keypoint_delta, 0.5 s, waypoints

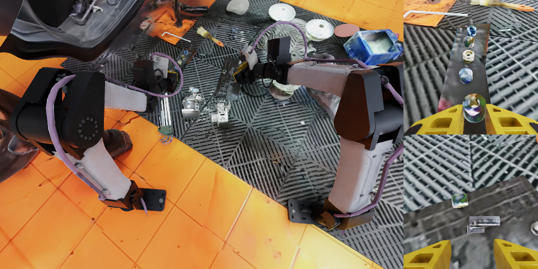R 143 530 460, -66 58 47, 59 1 81, 36. L -150 510 443, 29 44 85, 95 -1 -32, 17. Camera 565, -3 95 31, 100 3 0

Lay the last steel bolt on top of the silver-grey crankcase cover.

R494503507496497500501495507 L499521516485501505518501494
